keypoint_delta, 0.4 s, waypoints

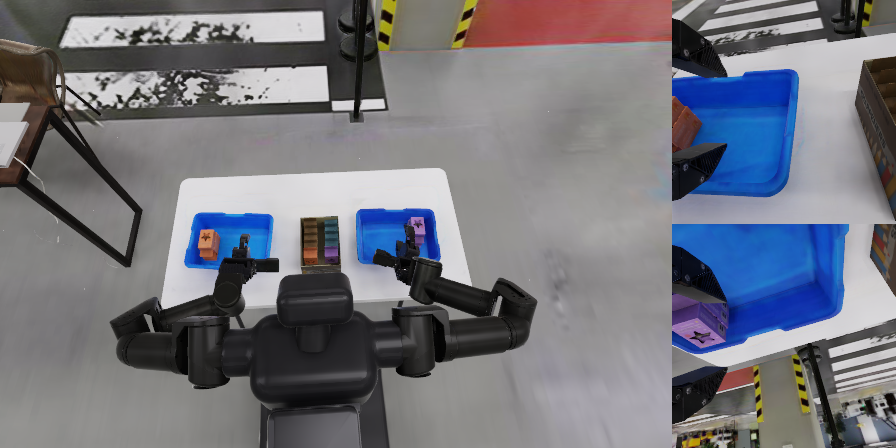R 261 1245 614, 3 48 87, 25 -85 46, 69. L -313 1245 559, -8 73 68, -5 67 -74, 69. Camera 1397, 1 89 47, 100 -1 0

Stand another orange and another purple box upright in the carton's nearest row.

R528510496464487509529503495 L423510489547493517464486502
